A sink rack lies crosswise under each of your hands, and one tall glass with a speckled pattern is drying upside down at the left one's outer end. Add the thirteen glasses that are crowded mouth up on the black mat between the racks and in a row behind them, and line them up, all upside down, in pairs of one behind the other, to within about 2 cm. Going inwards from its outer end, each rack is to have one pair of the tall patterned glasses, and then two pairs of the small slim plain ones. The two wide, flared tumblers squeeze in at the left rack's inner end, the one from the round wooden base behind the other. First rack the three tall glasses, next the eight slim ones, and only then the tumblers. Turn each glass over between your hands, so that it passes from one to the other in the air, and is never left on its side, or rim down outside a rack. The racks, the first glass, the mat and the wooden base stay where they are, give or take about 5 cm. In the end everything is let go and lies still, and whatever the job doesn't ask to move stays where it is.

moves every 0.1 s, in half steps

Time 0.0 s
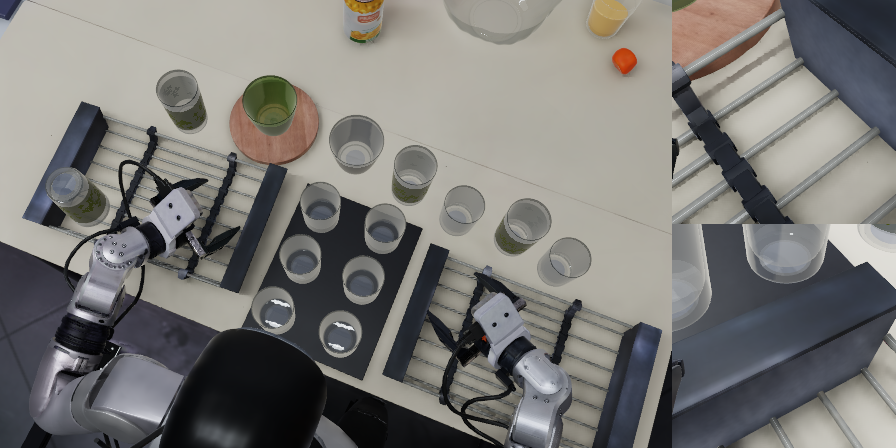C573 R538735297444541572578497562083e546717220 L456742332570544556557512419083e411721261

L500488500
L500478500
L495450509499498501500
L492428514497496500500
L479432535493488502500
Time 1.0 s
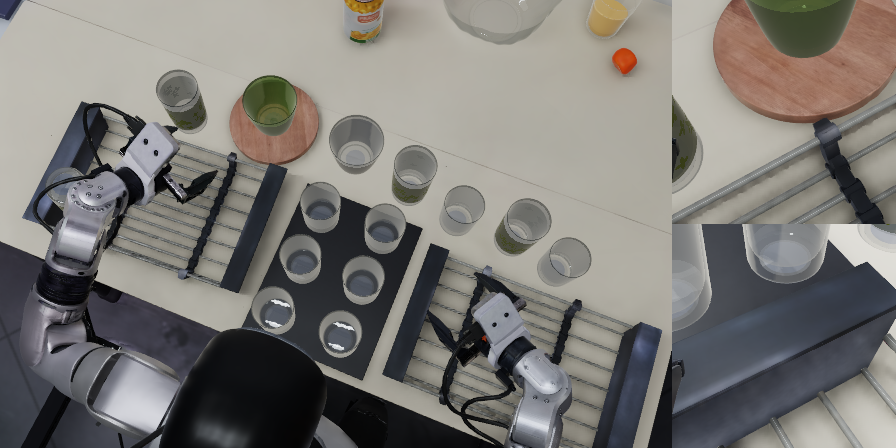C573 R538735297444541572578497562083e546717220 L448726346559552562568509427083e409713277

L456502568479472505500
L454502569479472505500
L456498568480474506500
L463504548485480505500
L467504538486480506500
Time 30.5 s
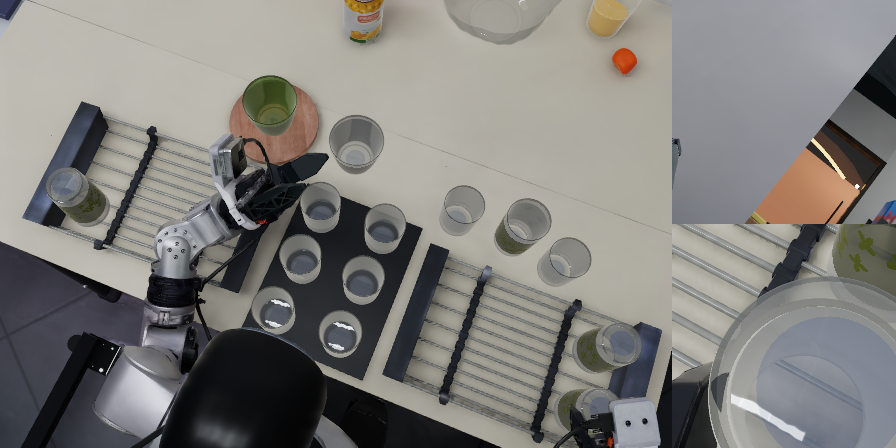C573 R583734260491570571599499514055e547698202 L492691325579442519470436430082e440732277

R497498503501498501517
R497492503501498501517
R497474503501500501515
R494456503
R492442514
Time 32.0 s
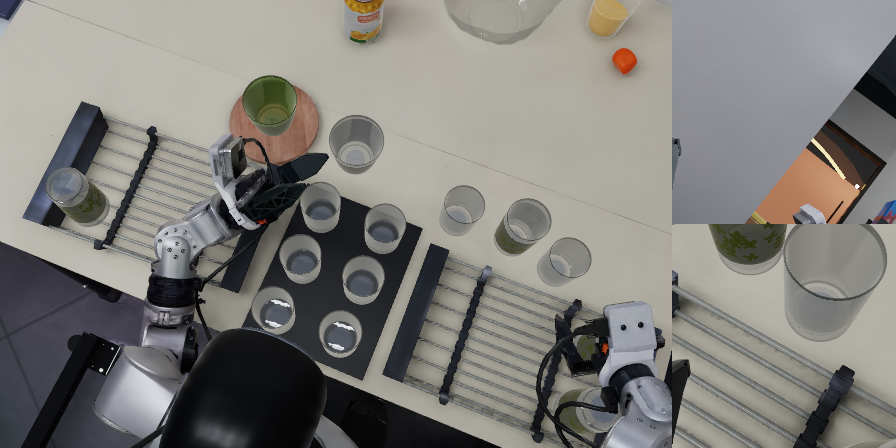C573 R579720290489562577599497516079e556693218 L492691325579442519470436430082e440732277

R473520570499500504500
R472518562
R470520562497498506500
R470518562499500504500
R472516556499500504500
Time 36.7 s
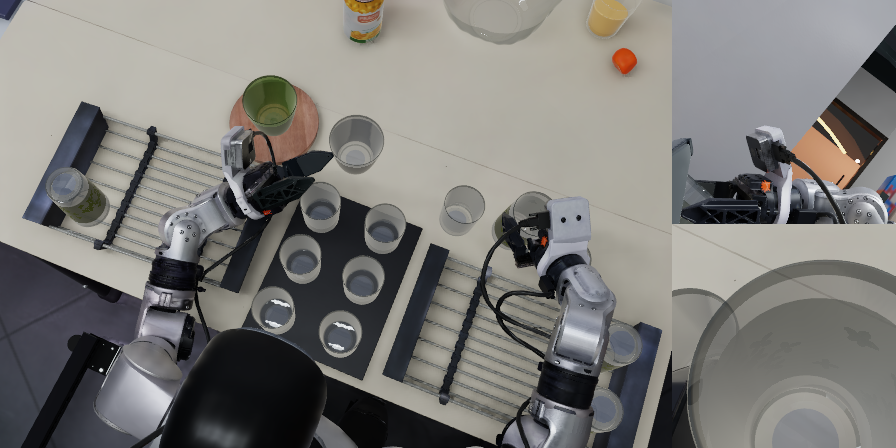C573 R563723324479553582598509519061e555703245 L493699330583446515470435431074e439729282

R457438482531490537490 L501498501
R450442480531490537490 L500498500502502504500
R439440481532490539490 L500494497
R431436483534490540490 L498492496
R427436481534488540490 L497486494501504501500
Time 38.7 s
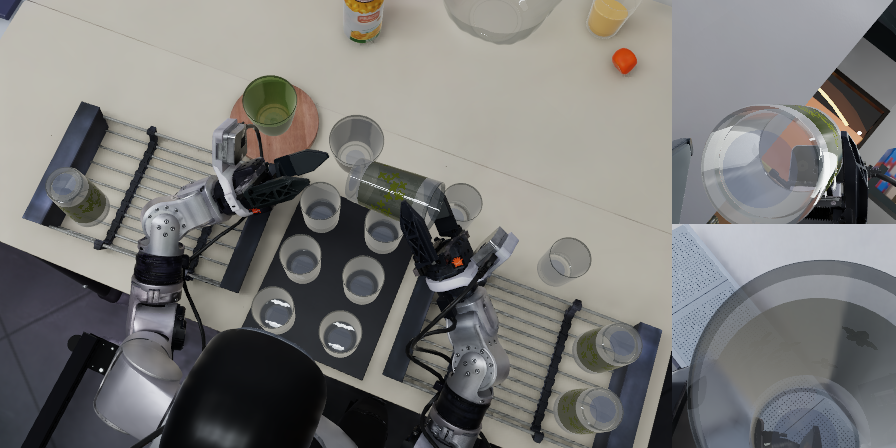C573 R521690319459451576546561564061e529730242 L492692326587452510471434431074e436728284

R475482501513492518490 L494490497
R475480501516490521490 L494490497
R476482499516490518490 L496490499501502499500
R477484501516492518490 L496490499
R477484498515492516490 L494492500
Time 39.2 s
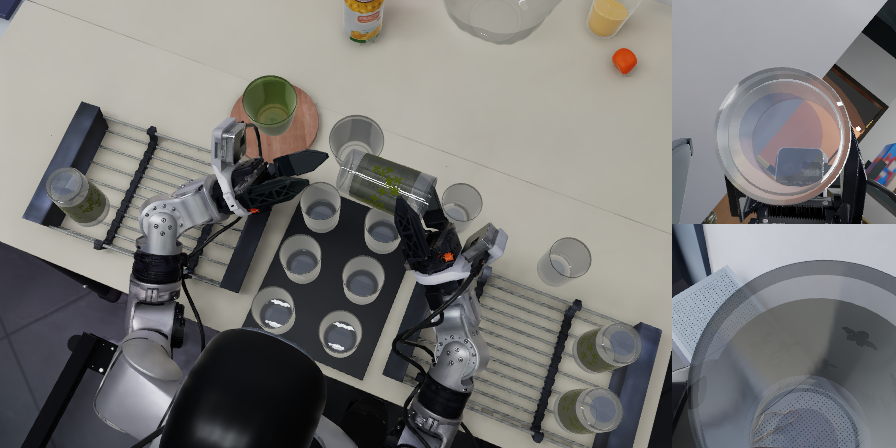C573 R519688320464439571537560571061e524731244 L492691326587452508471434430074e436727285

R480486498512492511490 L494494500
R481488496509492505490 L496494502
R484492496506494503490 L496494502
R484492496504494501490 L496496502
R483490495504494501490
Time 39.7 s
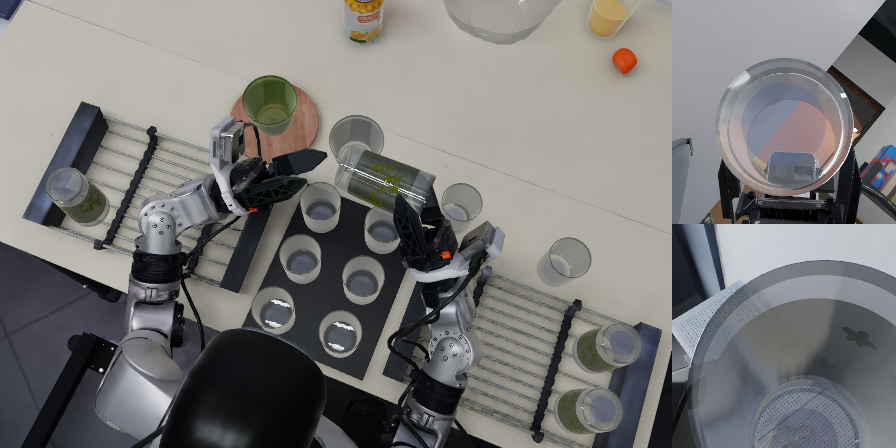C573 R518687320466436569534560573061e523731245 L492690326587451508470435431074e436727285

R483492495504494501490
R486492495503496503490
R491492495
R497494497
hold
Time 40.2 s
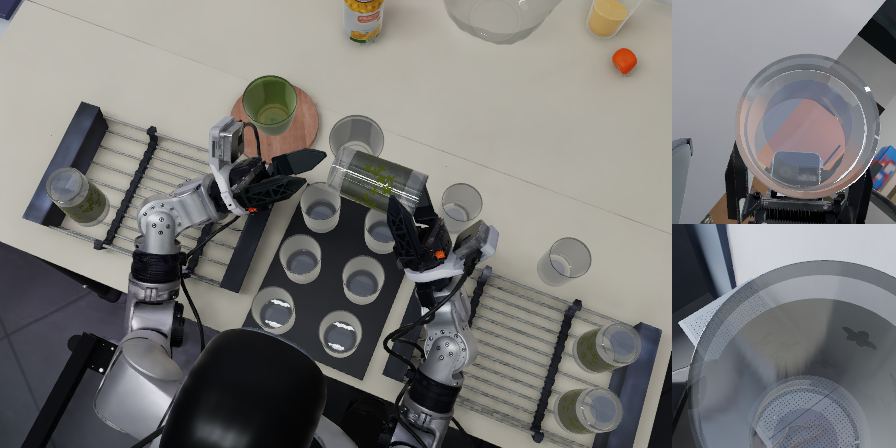C573 R516686319465435567532559574061e522731246 L491690326587451508470435431074e436727285

hold
hold
L515496498
L532492495
L555486491
L569482488
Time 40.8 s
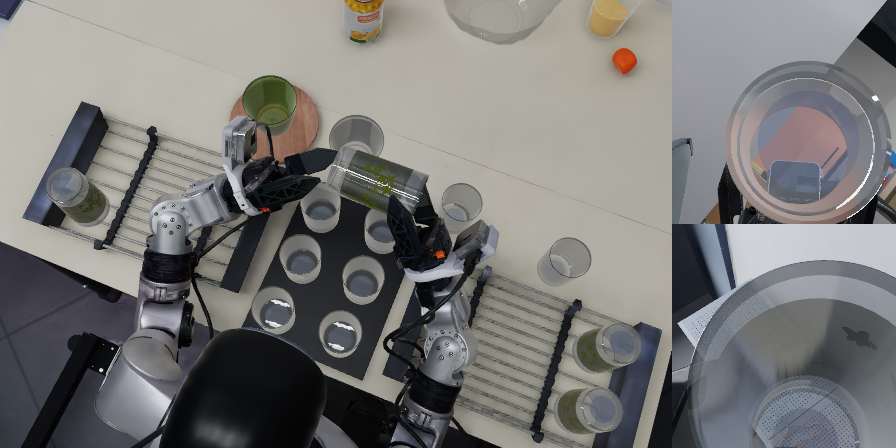C573 R516686320465435567532559574061e522731246 L497688325586450508469435431074e439728285

L559488489
L546494491
L527500495
L517500497
L510502498503500503460
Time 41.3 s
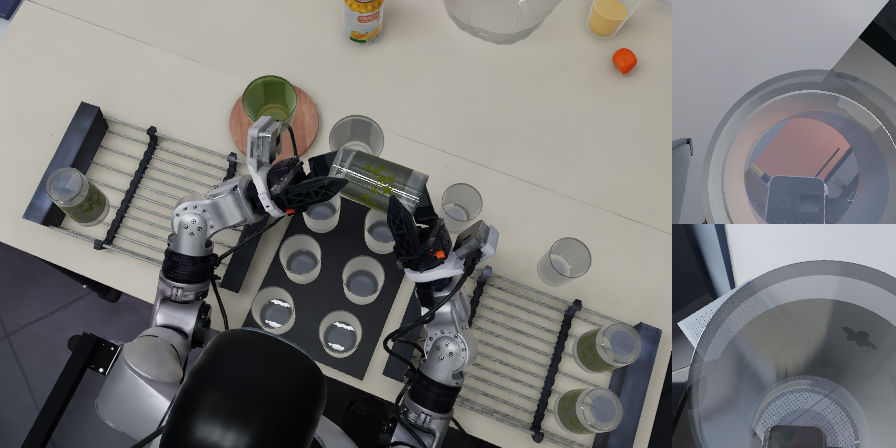C573 R516686320465435567532559574061e522731245 L503686324587451508470435431068e444728286

L508502497501500501460
L507502498501500501460
L507502496501500501460
R504504496499500499522 L501502499500500503460
R508508494499500499522 L497502500500500503460
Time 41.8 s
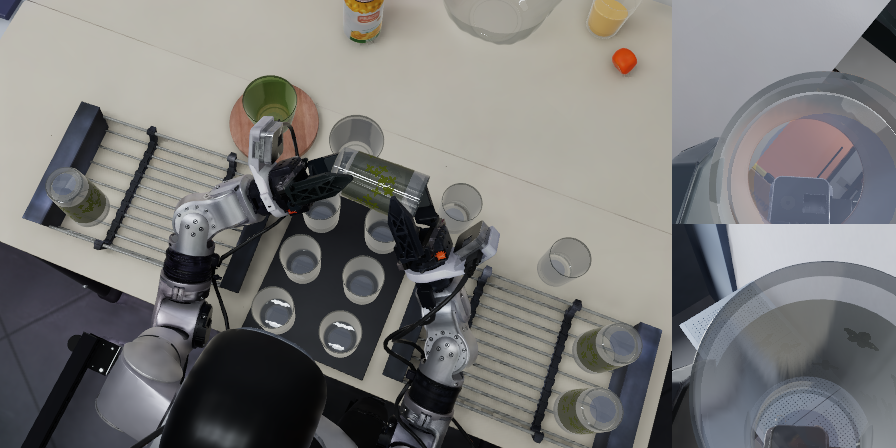C573 R517686319465434567532559574071e523731245 L504687324587452509471434430054e443727286

R523518484493502490519 L476510511500496514490
R536528476487504485500 L454510520502492521490
R543532474479508478500 L434516529504490528490
R545528479478508477500 L427518531504490528490
R535522486479508478500 L439514525502492521490
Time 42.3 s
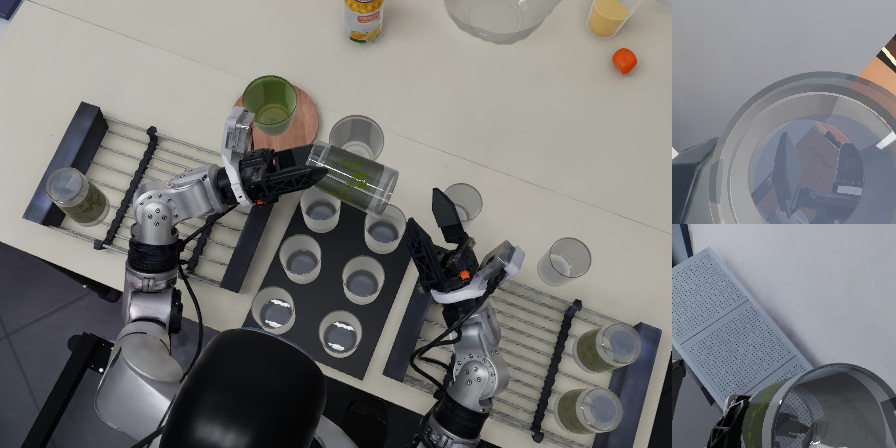C573 R523691315461445574542561567082e529731239 L496691329594470513488432428054e435724289

R534522493481508479495 L437516526501492520490
R532522497480510481495 L433518528501492520490
R535524500478510480500 L426522532502490521490
R540524501477510478500 L426526535504488523490
R545526501477510475500 L425528537504488525490
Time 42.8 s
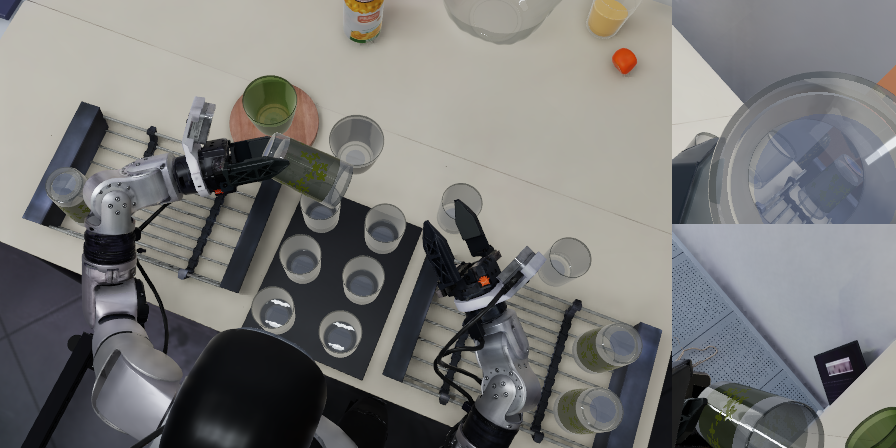C573 R530695314457465584556562554077e537727235 L481699335598490518506432427054e423718290

R547526503477512478500 L428524536504488525490
R552528502478512480500 L425524537504488525490
R557530501478512480500 L423528535504488525490
R559530501479512478500 L426526535504488525490
R562532501478514477500 L425522534507488525490
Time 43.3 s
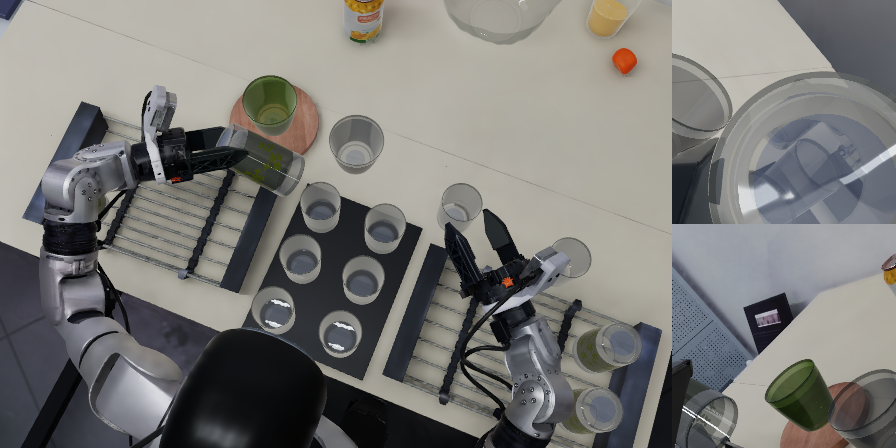C573 R539702314458486590569559541077e544722233 L467706341597510524525436427054e415709289

R565532501478514477500 L422522534505488527490
R564530499478514477500 L423522532507486525490
R565532495478514477500 L423520532507486525490
R566534493479514475500 L419518531507488528490
R563532494481514477500 L422514531507488528490
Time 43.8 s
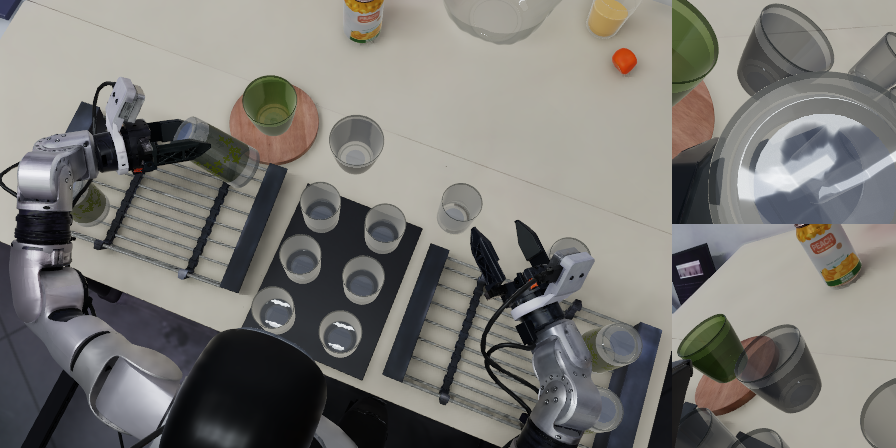C573 R550709314464507593581552528077e549716231 L452713347590530531543445428054e410701289

R563532494479514475500 L420512530507488528490
R568530492478514474500 L416514528508486529490
R563528491478514477500 L417510527508486527490
R569532488477516475500 L417510524508486529490
R574536485476516473500 L413508526507486534490
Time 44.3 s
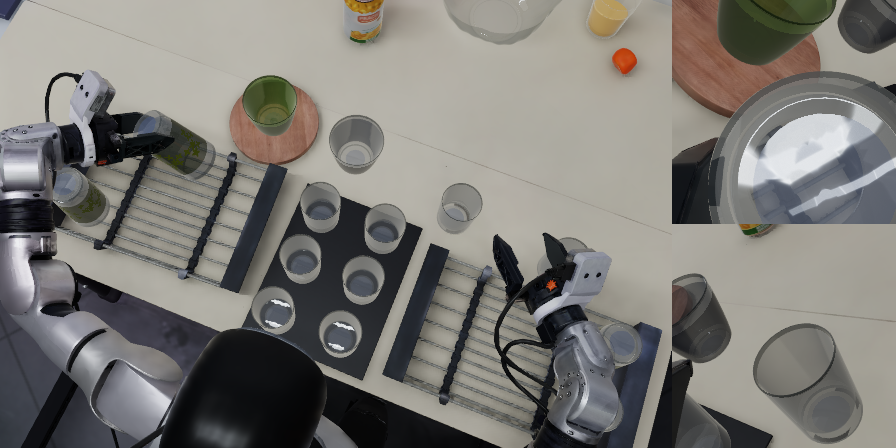C573 R560716312472527592590540515077e553711230 L437718351580547538558457431054e409696290

R565528486481514477500 L427504519507488528490
R569528485479516475500 L427504517507486531490
R572528485479516472500 L431504512505486532490
R567522486482514475500 L441496513507488528490
R559518487484514477500 L448494512505488527490
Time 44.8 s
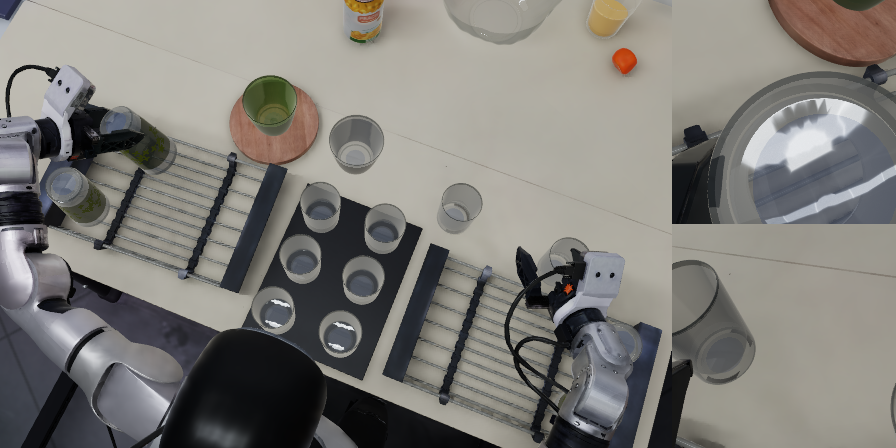C573 R569724310483545588596526505077e555706231 L425721354566562543569472434054e409692291

R556514487484514477500 L452492510507488525490
R556512487484514477500 L454492509508488527490
R549508488487514482500 L465490508506492520490
R545506487487514482500 L468488508506490520490
R542502487487514482500 L471484508506490520490
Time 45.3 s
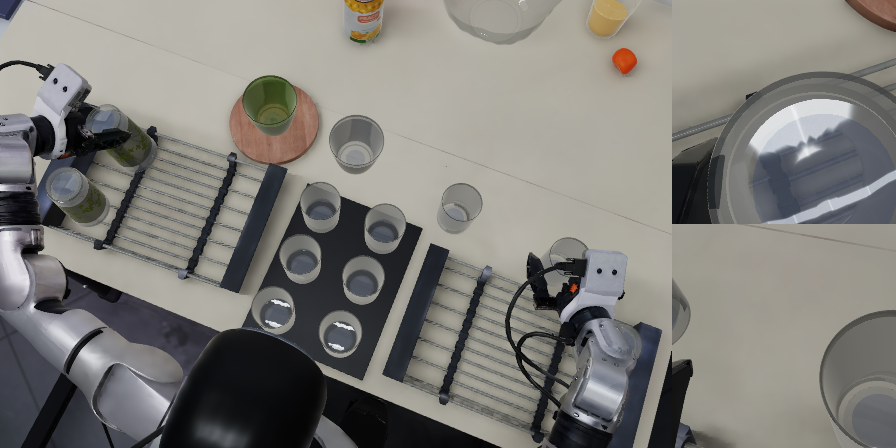C573 R575728309493555583599515498077e556704232 L420722355554570547576484437054e409691290

R541500489488514481500 L469486504506490522490
R538498489488512481500 L473482508508490518490
R536496490491510483500 L473482508508490515490
R536494490491510483500 L476480508508490515490
R536494490491512483500 L475480507508490518490
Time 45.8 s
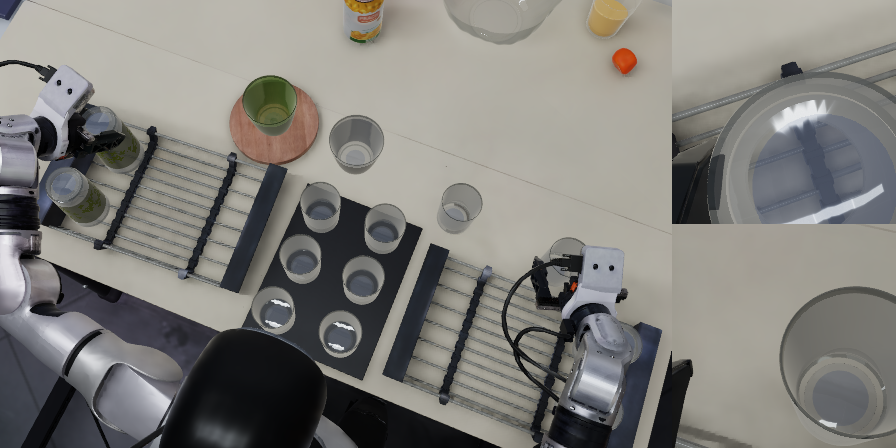C573 R578731308501562578600505494077e556703233 L417723355543576548579494439054e408690289

R534492490494512486500 L479480508508492512490
R527488492497510489500 L482478508507494507490
R525484493501508493500 L483480506506494503490
R522484494500506494500 L483480506506494503490
R524484495501506496500 L483480506506494503490
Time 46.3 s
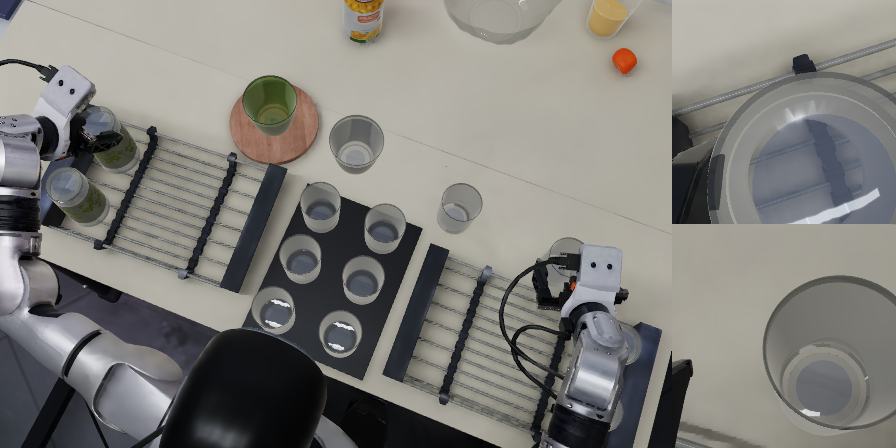C573 R579731307505564576600501493077e556703233 L416723355539578549580498440054e407689289

R525484493501508496500 L485480508507494501490
R521488495501506496500 L489482506507496501490
R513490498 L493488504
R507496498 L496496502
hold
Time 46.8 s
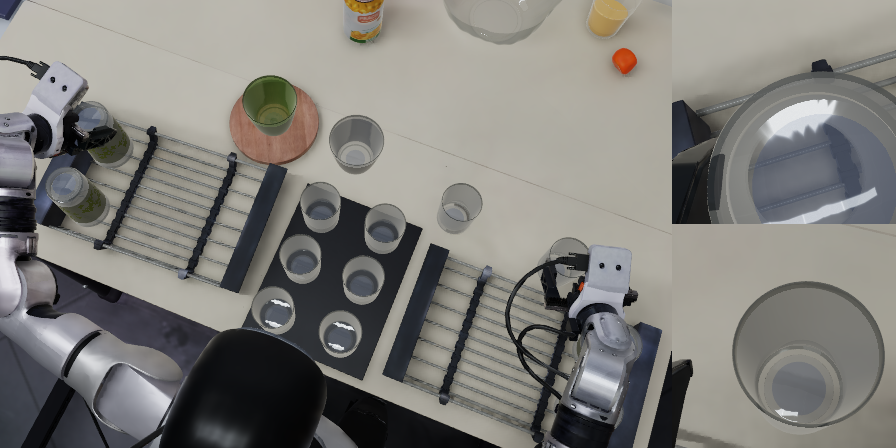C573 R581730307508564576600499490077e557702233 L414721356538576552581500442054e407689288

hold
hold
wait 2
R500514508 L497512500
R500526514 L496522502
R500548527 L495540506
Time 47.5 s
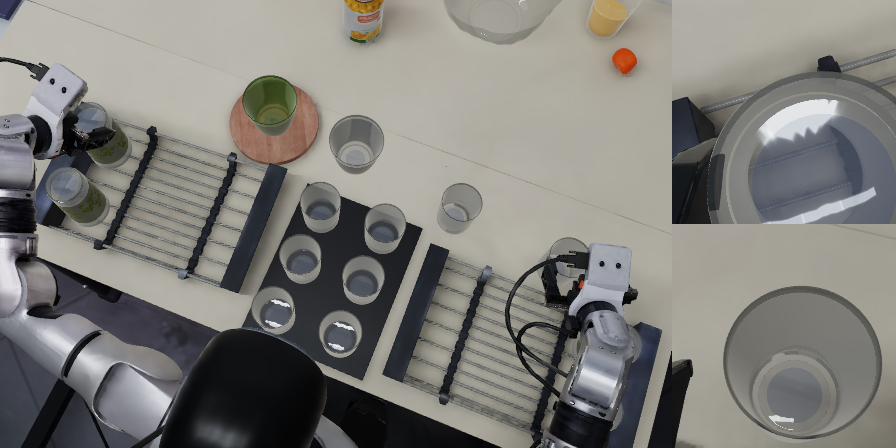C573 R582732308509564577599499489077e556703234 L414723356538576553581500442054e407689288

R498564534 L493550507
R498562531 L489552506
R501552520 L485548505
R497534509 L490540502
R495522506 L496532502
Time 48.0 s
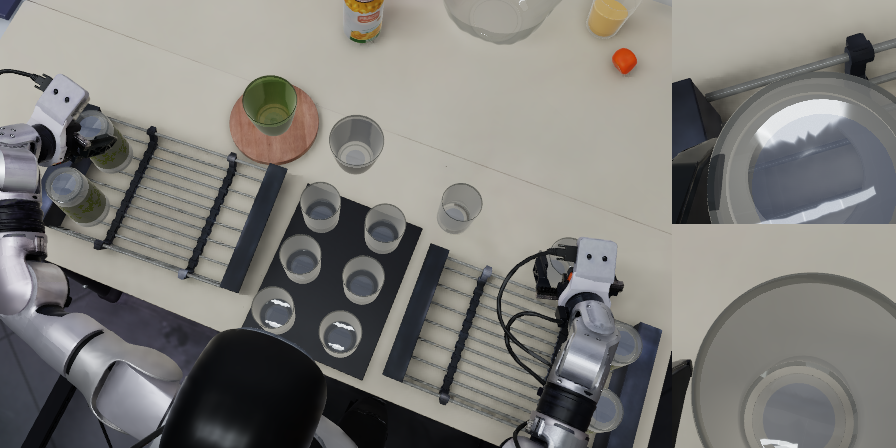C573 R582742313509564576599499489077e554707239 L411731358538576553582500442054e408694289

R493510504 L500522500
R493508504 L501516499
R492506503500498503460 L504510498
R492506503500498503460 L506508500
R490500505501498501460 L506502500497502500518
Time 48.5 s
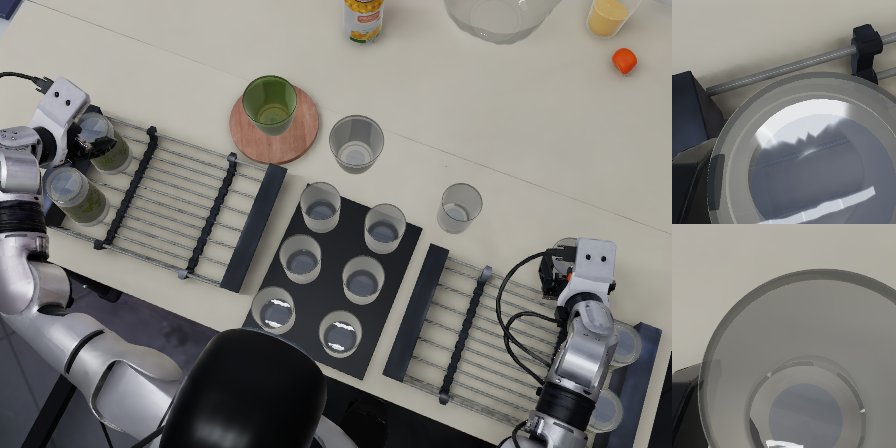C573 R582742313509564576599499489060e554707239 L411733358537576553582501442054e408694289

R493494504501498501460 L507498498497502500518
R492470503500498503460 L504480496497500500516
R493446502500498503460 L501466493
R486420503510496510490 L507452493495502490500
R480410506518492516490 L514446494496504480500
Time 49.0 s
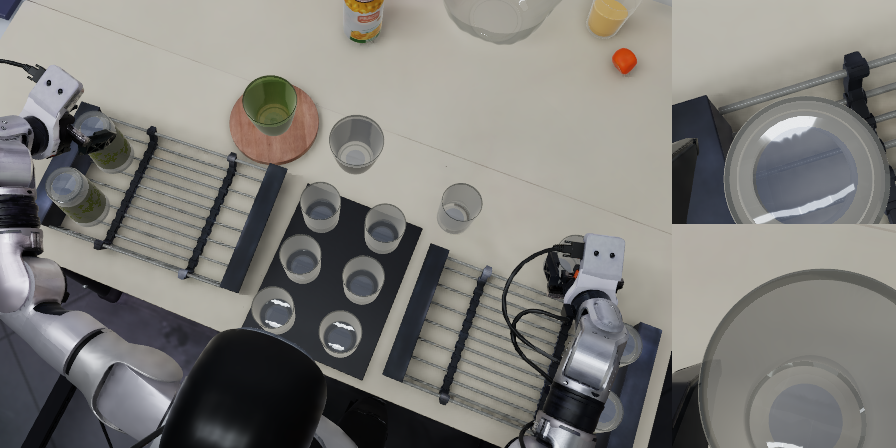C573 R582735312507564577599502489060e555705238 L412724358540574554581500441071e408691290

R469422504523488525490 L518466487496506469500
R465438503526486527490 L522484482496508461500
R452456502531486531490 L533496482498512455500
R449466502531486531490 L546500483500514450500
R439468503532486530490 L556504478500514450500
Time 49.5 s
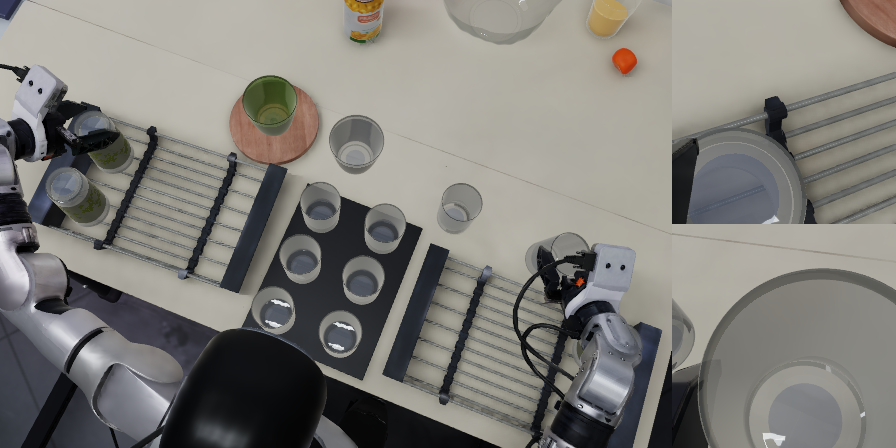C573 R574727311489551586597524498060e555706234 L416720355562561550574478436071e409691290

R432464505532486530490 L562502478500512450500
R422460504534486531490 L573492475502514448500
R418454506534486531490 L583484473504514446500
R417452504532486530490 L588480470502514448500
R419450504531486529490 L594474470503514450500
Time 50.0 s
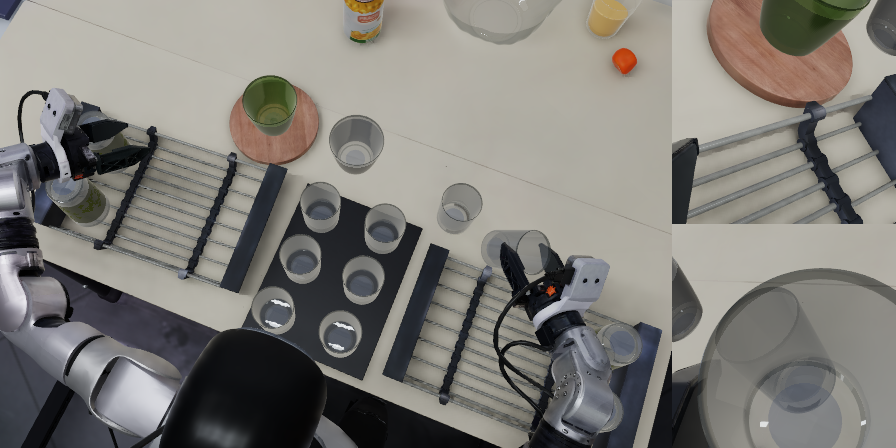C573 R559722311473528592589545512060e551714230 L430720349582536545557456431071e407699285

R441462502522490520490 L570476478503510462500
R442462503520490519490 L567474475502510466500
R441462505519490521490 L573474472502508463500
R439464503521488522490 L571478471500510465500
R442460503521488522490 L573472469500510465500
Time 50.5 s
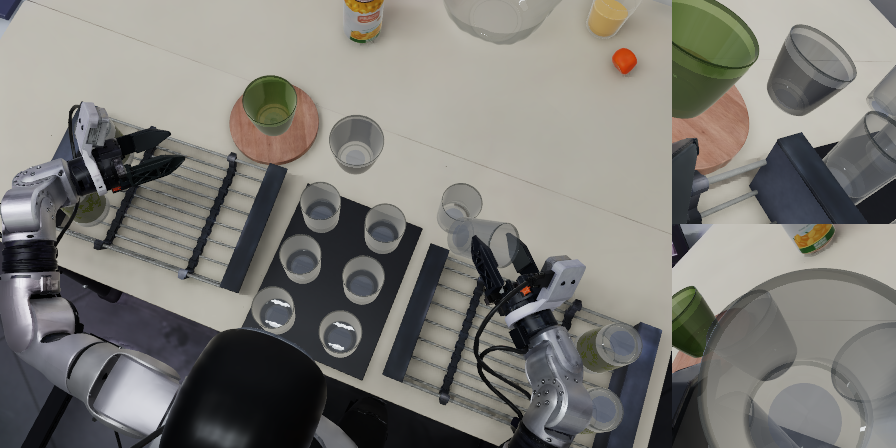C573 R548715313466511593580555523060e546719230 L444716344590514541541446427071e407708281

R438458505522488523490 L574468468499510463500
R441458505521488522490 L571474468497510465500
R439456506521488522490 L572470466500512465500
R441452508522490523490 L574468465500512465500e521536487
R441452508522488523490 L571468465499512466500e521534487
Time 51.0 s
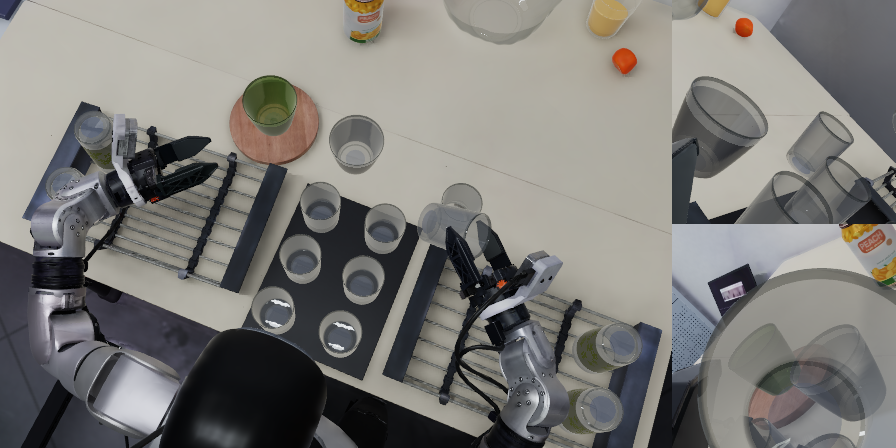C573 R538708314461494592570563534060e541724233 L458710339593492536524439425071e412716278

R439448509522488523490 L572466464499512466500
R437446509522486523490 L577468462497512462500
R437448509521486522490 L574466465499514463500
R438448508521486522490 L574464465500514465500
R437448509522486523490 L577464462500514465500
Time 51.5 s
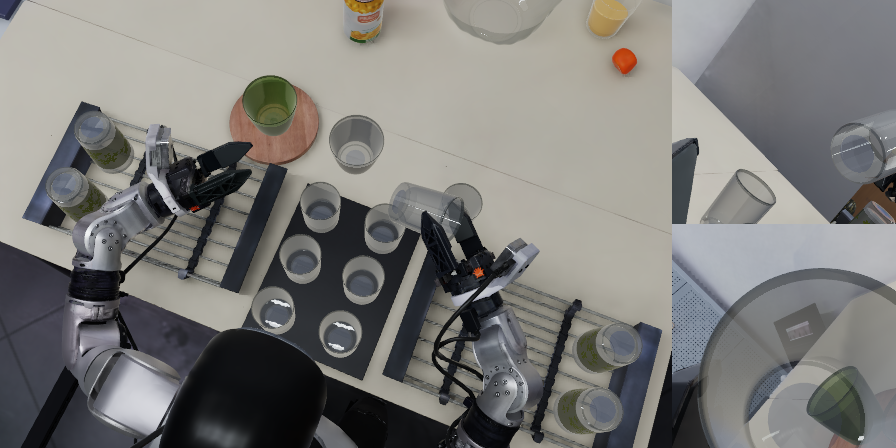C573 R528700317459476588558568546060e535728237 L472703334590470532506436423071e419724277

R439450506522486523490 L574468462499514466500
R444452505523486522490 L575464461499514466500
R449456505522488520490 L574466462500514467500
R452458504520488519490 L571468459500514467500
R463470501515490514490 L553478467501512479500
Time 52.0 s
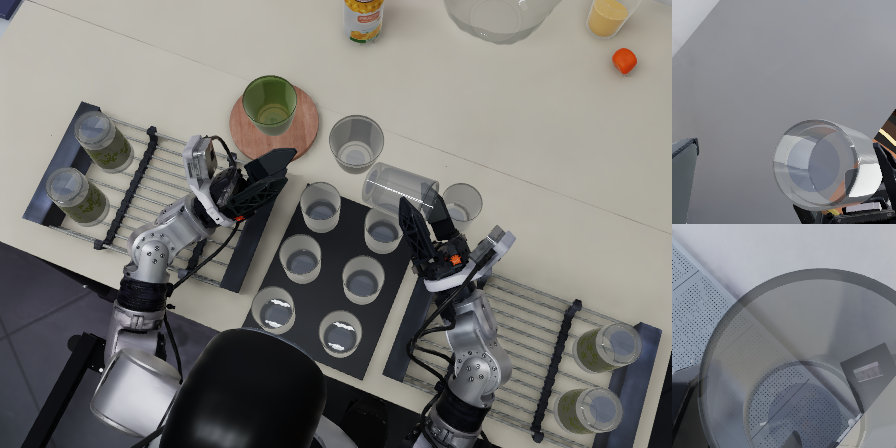C573 R520692320460460582546569556060e529730242 L484696329582449528487438423071e430730275

R466474498515488514490 L546484472501512482500
R469476498515488514490 L543484472501512479500
R470476500516488515490 L543484472499514477500
R472478498513490512490 L537486475501512482500
R474482498512490511490 L533488476501512484500
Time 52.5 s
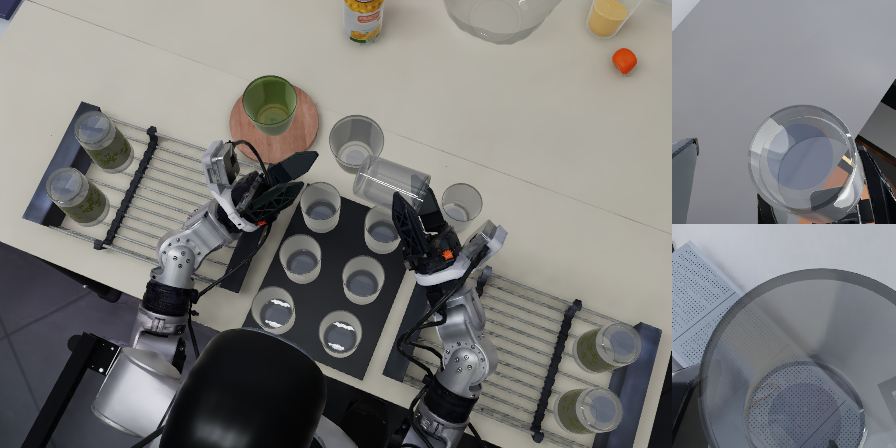C573 R518690321461451578538568562060e526731244 L490693327576439525478440423071e436732275

R473482497510490510490 L532488478500512486500
R474482498510490510490 L530490476500512486500
R473482497512490511490 L530488476501512484500
R474482495513490509490 L532488475501512484500
R477484495510490507490 L526490478501510487500
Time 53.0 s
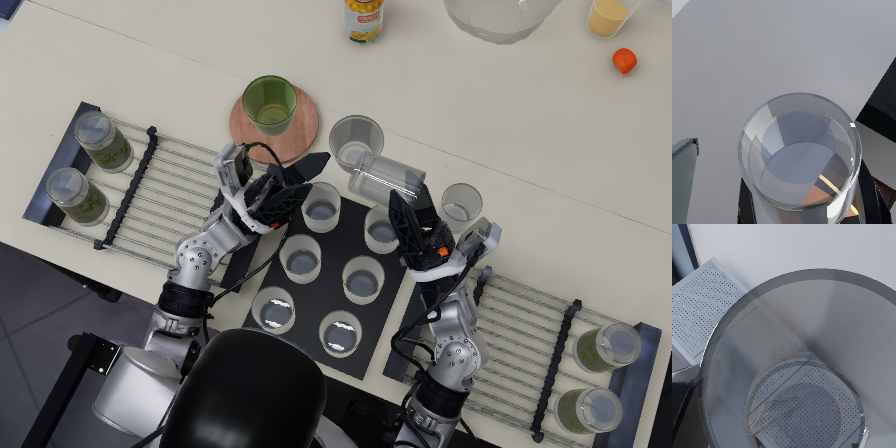C573 R517688321462446575534567566060e524731245 L493692326571434523472443423071e440733275

R477486495507492504490 L522492479500510492500
R479486494507492504490 L518492481500510494500
R479486494506492503490 L519492480501510496500
R479488494506492503490 L518492478500510497500
R480488495506492503490 L516494480500510497500
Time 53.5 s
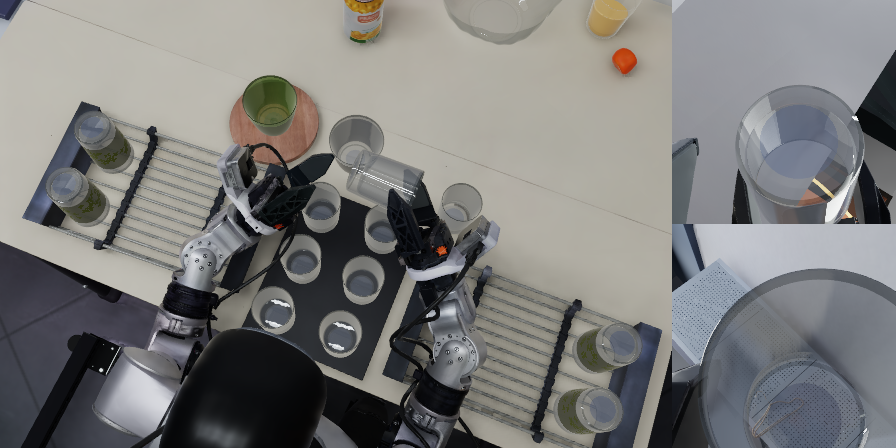C573 R516688321462444574532567567060e523731246 L494692325570432522469443423071e441733274

R484488493506494503490 L514494483500508497500
R491490495504496501490 L510498490
R494494497 L503498494
R497498497
hold
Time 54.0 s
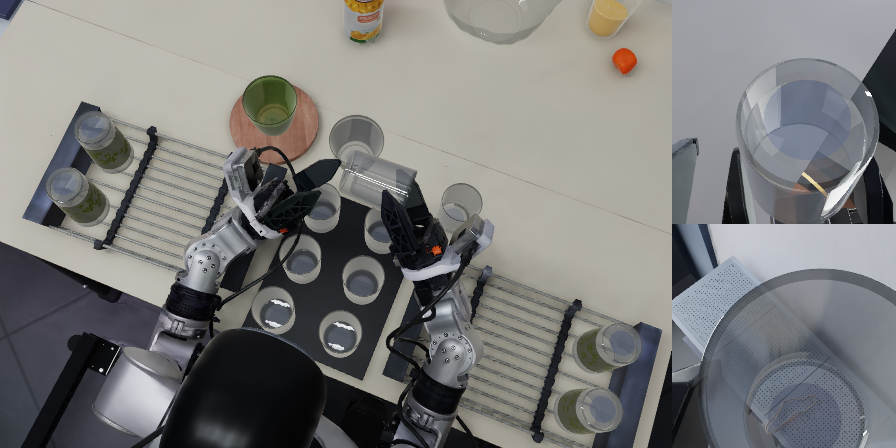C573 R514687321461442572530565569060e523731246 L495691323570432520467444424071e442733274

hold
hold
hold
L513492501
L525484499
L544474500
